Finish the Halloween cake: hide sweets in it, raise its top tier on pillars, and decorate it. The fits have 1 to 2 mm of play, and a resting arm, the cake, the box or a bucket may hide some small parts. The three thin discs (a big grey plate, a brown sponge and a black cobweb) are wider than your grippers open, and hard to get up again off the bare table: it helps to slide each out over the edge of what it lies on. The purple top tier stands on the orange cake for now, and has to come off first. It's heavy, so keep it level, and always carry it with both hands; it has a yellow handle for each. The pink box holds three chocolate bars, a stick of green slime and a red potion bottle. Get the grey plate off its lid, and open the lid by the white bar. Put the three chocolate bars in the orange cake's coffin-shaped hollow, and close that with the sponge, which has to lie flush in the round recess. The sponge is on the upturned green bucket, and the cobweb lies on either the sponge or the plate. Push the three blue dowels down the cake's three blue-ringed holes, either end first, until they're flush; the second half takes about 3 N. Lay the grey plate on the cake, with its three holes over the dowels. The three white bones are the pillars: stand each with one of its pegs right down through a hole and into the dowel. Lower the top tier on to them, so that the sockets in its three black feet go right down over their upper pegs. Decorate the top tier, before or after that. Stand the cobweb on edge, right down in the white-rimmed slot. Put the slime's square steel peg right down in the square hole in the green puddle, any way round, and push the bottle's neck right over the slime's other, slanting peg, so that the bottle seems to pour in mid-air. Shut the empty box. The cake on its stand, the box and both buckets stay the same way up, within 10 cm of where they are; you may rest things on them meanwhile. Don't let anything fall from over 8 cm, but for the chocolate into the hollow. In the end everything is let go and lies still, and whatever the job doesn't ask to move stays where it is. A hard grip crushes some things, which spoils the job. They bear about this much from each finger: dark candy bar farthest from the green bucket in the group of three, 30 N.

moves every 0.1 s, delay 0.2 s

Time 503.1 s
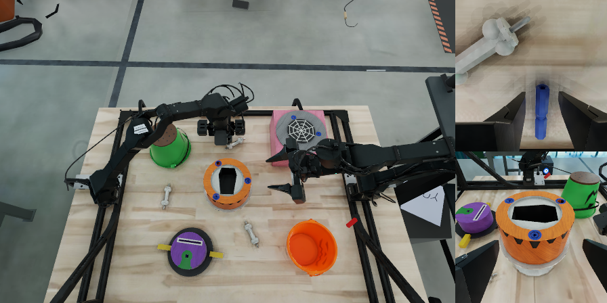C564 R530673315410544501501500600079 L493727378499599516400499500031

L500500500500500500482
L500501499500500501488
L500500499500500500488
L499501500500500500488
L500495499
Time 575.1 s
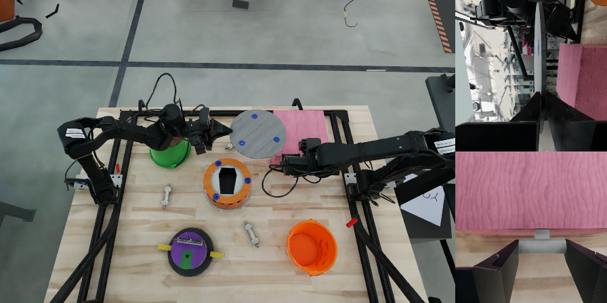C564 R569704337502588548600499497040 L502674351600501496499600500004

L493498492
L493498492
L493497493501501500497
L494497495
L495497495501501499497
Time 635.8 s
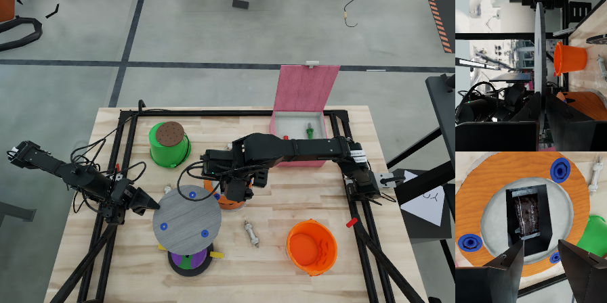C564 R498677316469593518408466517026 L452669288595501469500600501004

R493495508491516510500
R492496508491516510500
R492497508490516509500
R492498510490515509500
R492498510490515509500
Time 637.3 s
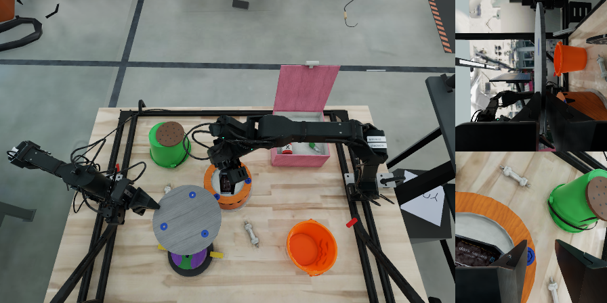C564 R488677331439579507470469590025 L452669288595501469500600501004

R491501512487512509500
R491501511487512509500
R491501511486512509500
R491501512486512508500
R491501512486511509500
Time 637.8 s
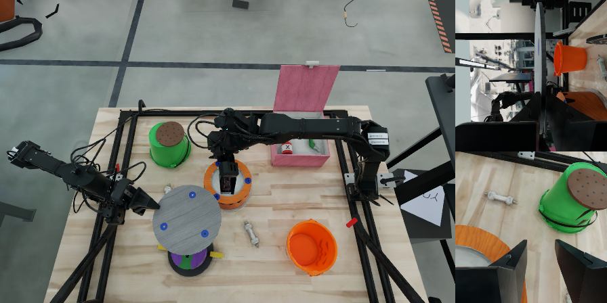C564 R485679337429571504495489599025 L452669288595501469500600501004

R491502512486511509500
R491503512485511509500
R491503511485510508500
R491503512485510508500
R491502512485509509500
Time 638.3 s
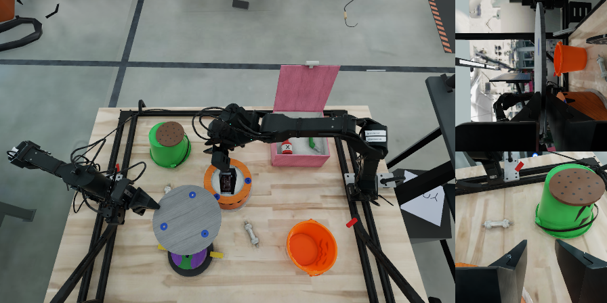C564 R481682342421561503514514598025 L452669288595501469500600501004

R492502512484509509500
R492503511484508509500
R492503512484508509500
R491503511484508509500
R491502512483508509500
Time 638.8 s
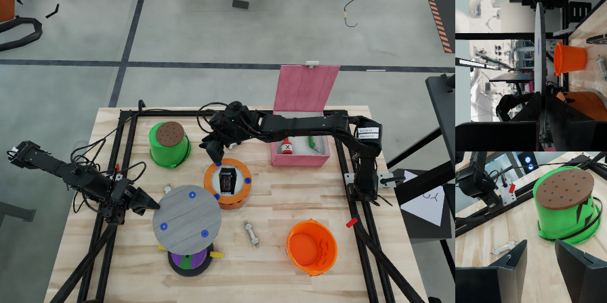C564 R477684348413549501525542587025 L452669288595501469500600501004

R491502512483507509500
R492502511483506509500
R492503511483506509500
R492503510483505509500
R495502506490503505500
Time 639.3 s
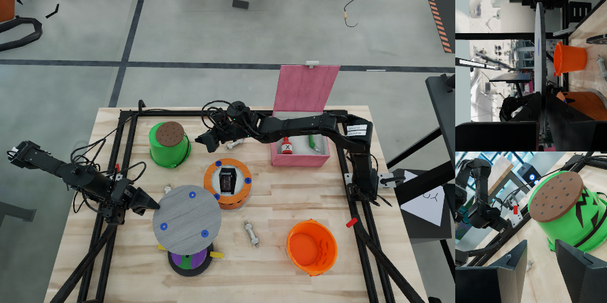C564 R473687353407536500527569567025 L452669288595501469500600501004

R495501506490502505500
R494501507488503507500
R495500507489503506500
R496501507490502505500
R495501506490502506500
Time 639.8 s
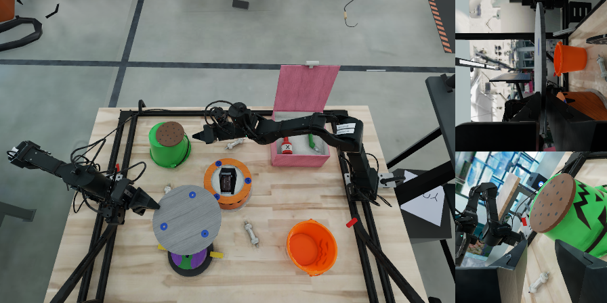C564 R470689356403526500522585548025 L452669288595501469500600501004

R494500507489502506500
R495501506490501506500
R495500505491501506500
R496500504491501505500
R496499504491501504500
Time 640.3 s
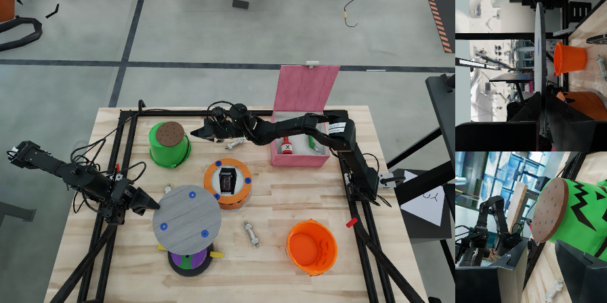C564 R468691359401517499516593533025 L452669288595501469500600501004

R497498502495500503500
R498497502496500503500
R497498503495500504500
R496499504493501504500
R497501503493500504500
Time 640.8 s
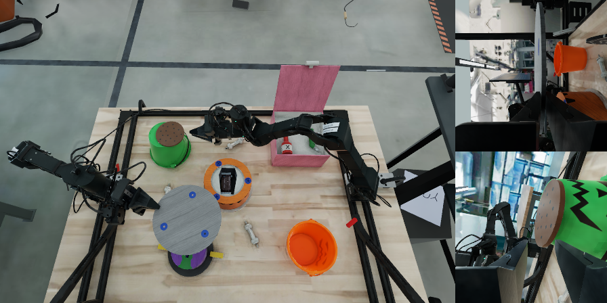C564 R466691360401512498511597522025 L452669288595501469500600501004

R497500503493500504500
R497499503493500504500
R497500504493500504500
R496500504493500505500
R497501504492500504500
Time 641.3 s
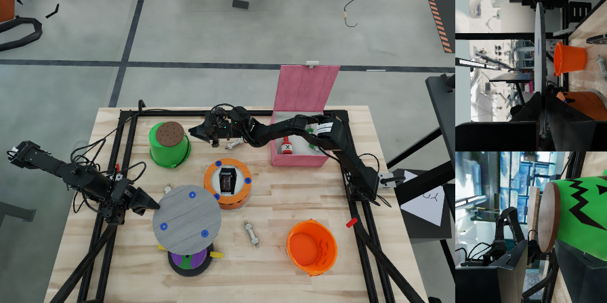C564 R465692361400506498506599509025 L452669288595501469500600501004

R497499503493500504500
R498499501496500502500
R499497500
R500497500
R500497501
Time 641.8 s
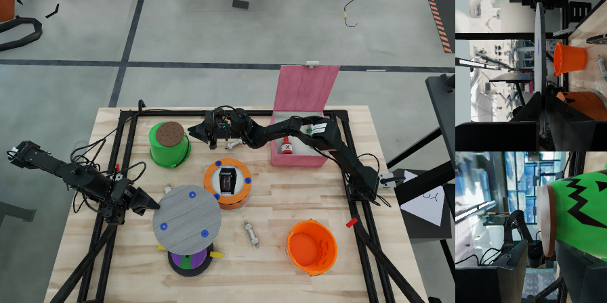C564 R464693362400502498502600499025 L452669288595501469500600501004

R500498501
hold
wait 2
R498503500
R496506500
R495507499
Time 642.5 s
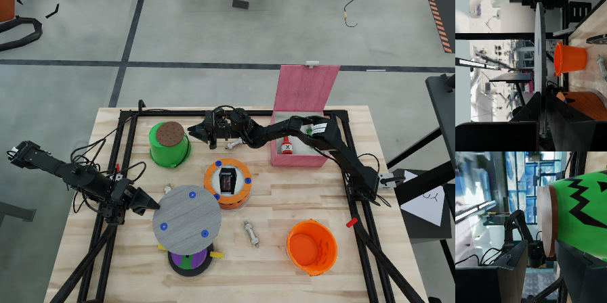C564 R464693362400501498501600500025 L452669288595501469500600501004

R497504500
R497503500
R497504501
R496506500
R496506499
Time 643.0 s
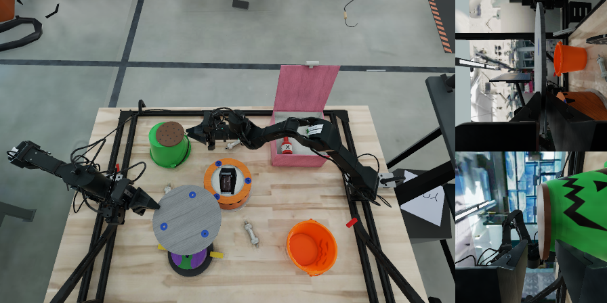C564 R462696362400501498501600500025 L452669288595501469500600501004

R498503500
R497501500
R496501499
R495499500
R495501500
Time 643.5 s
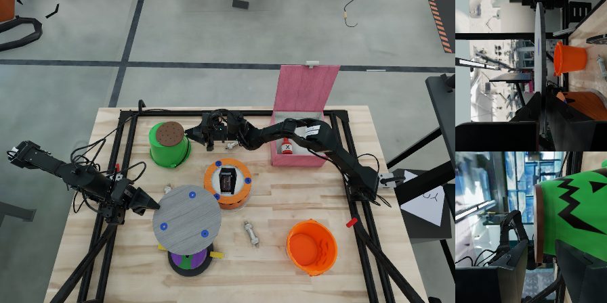C564 R460697362400501498501600500025 L452669288595501469500600501004

R496501500
R496500500
R496500500
R495501500
R495500499
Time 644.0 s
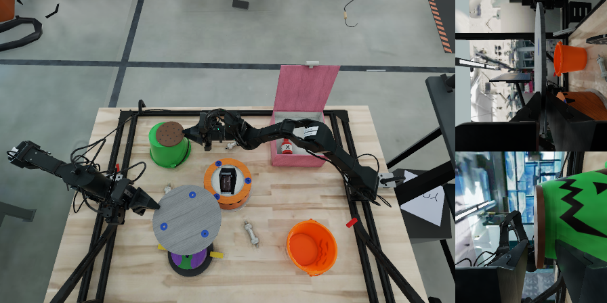C564 R458697362400501498501600500025 L452669288595501469500600501004

R496500500
R498501500500500500475
R499500500500500501475
R500501500500500500486
R500501500500500500494
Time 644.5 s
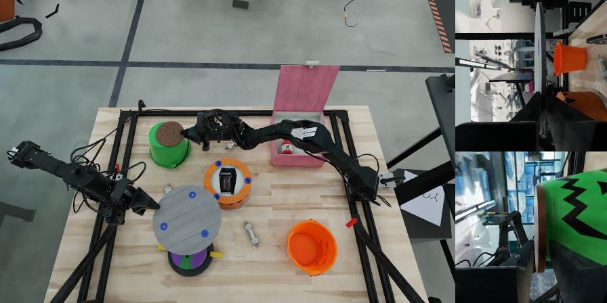C564 R456697362400500498500600500007 L452669288595501469500600501004

R500501500500500500494
R500501500500500500494
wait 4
R503495499
R506490497
R508486497
R508485497
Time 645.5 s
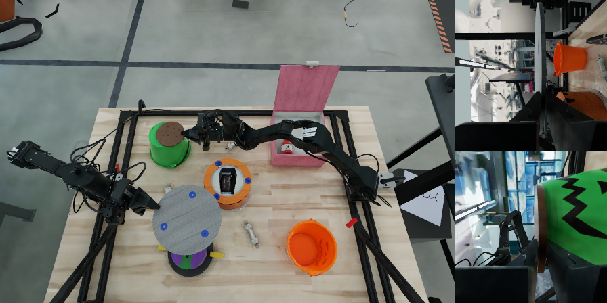C564 R457696362400501498501600500007 L452669288595501469500600501004

R506489497
R508493496
R511494496
R513494495
R514493494
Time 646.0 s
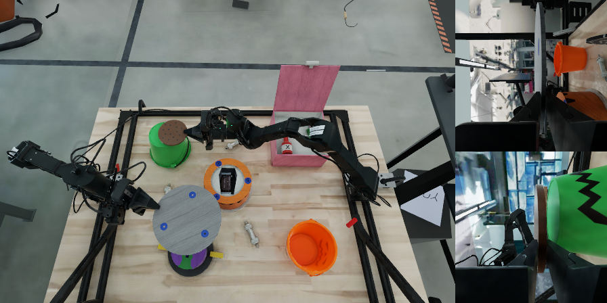C564 R461691360400501498501600500007 L452669288595501469500600501004

R514493494
R513494495
R513494495
R510495497
R510495496500500500494
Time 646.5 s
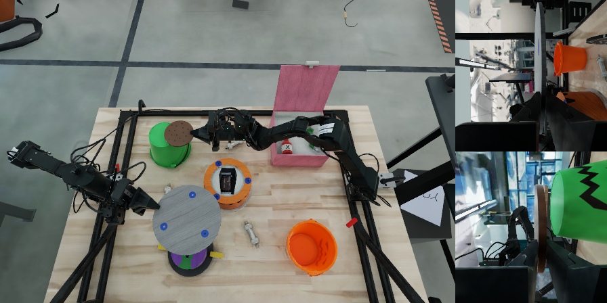C564 R468689357400501498501600500007 L452669288595501469500600501004

R512496495
R514494494
R514494494
R513494494
R513495494
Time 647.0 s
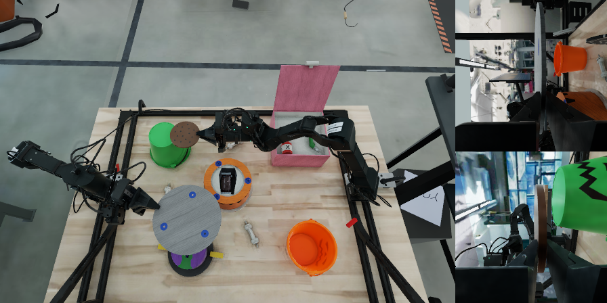C564 R474687355400501498501600500007 L452669288595501469500600501004

R514494495
R510495495
R509496495
R511495495500500499494
R513495493
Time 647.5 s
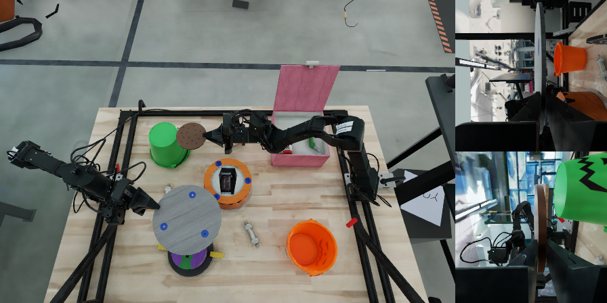C564 R480685352400501498501600500007 L452669288595501469500600501004

R513495493
R513496493
R513496492
R513495492
R510497494
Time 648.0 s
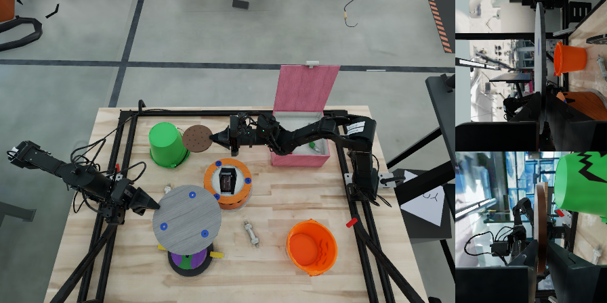C564 R486683349400502497502600500007 L452669288595501469500600501004

R510496495
R511496493
R512496491
R512496492
R512496491
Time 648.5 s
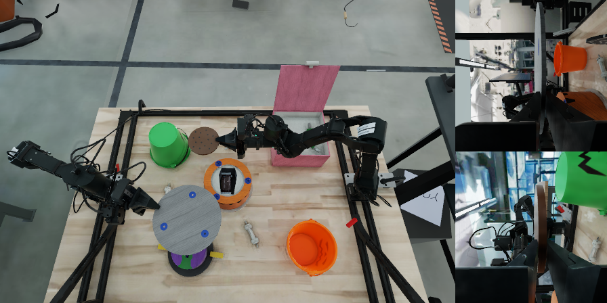C564 R491681345400502497502600500007 L452669288595501469500600501004

R512496492
R513496492
R510497494
R509497493
R510497492
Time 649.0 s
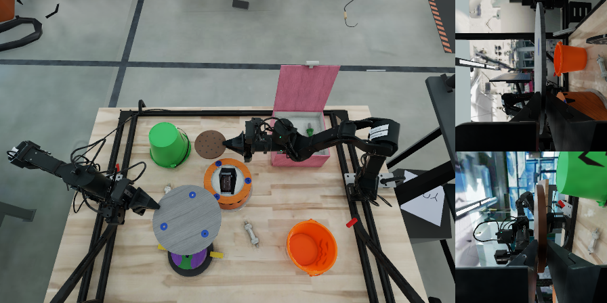C564 R497680341400502497502600500007 L452669288595501469500600501004

R511497490
R511497490500501500494
R512497489
R512496490
R511498491
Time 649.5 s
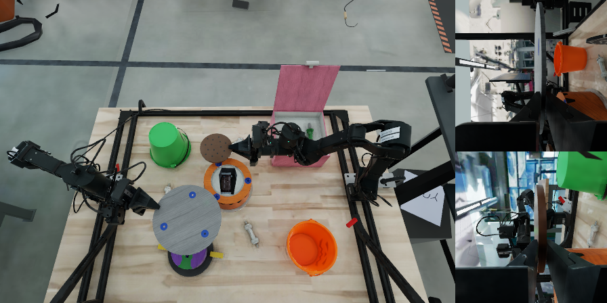C564 R502678337400502498502600500007 L452669288595501469500600501004

R508498493
R508498492
R509498490
R510499489
R510500489
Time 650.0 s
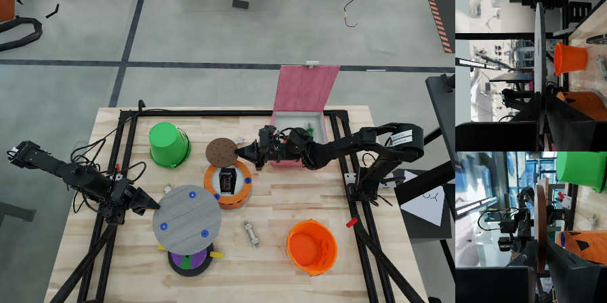C564 R507678332400502498502600500007 L452669288595501469500600501004

R510499488
R510499488
R510499489
R507499492
R507500491499500500494
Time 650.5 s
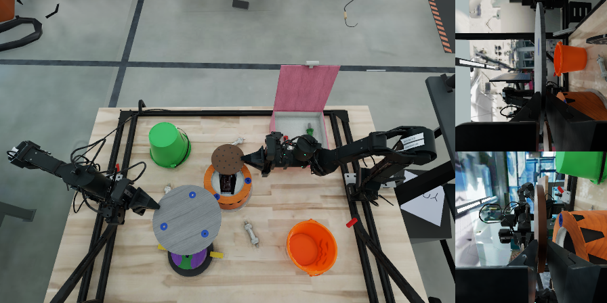C564 R512678326400502498502600500007 L452669288595501469500600501004

R507502489
R508503487
R507502487
R507502488
R507502490
